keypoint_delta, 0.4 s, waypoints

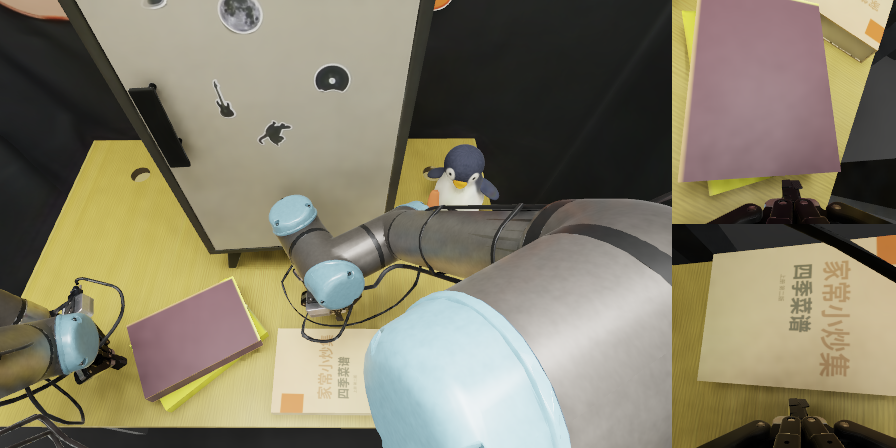R 0 813 287, 25 95 -20, -97 24 -4, 0. L -430 783 180, 38 92 -9, 42 -26 -87, 0. Camera 902, -1 85 53, 100 1 0

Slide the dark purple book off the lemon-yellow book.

R445489509453511505464506519 L493500498499501508503499500
